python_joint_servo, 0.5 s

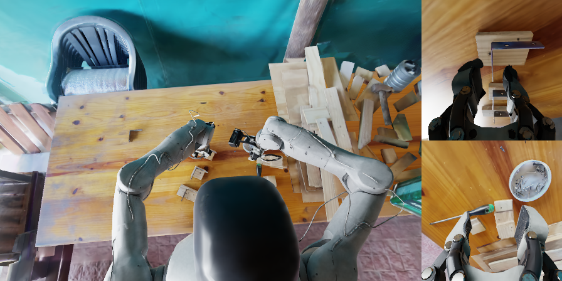R joints 11 -46 -16 -94 -3 -10 68, 444 -167 121, 8 16 -98, 89 -46 0, 66. L joints 3 -83 15 -54 -9 18 -68, 485 57 33, 0 0 -100, -46 -89 0, 27. Camera 79 30 1180, 38 -2 -92, -8 -100 -2
right.servo_j([0.192, -0.810, -0.277, -1.648, -0.053, -0.183, 1.180])
right.gripper.move(0.066)
left.servo_j([0.047, -1.452, 0.263, -0.948, -0.162, 0.321, -1.182])
left.gripper.move(0.027)

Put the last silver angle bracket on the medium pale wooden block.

left.servo_j([-0.103, -1.292, 0.231, -1.154, -0.187, 0.354, -1.283])
left.gripper.move(0.028)
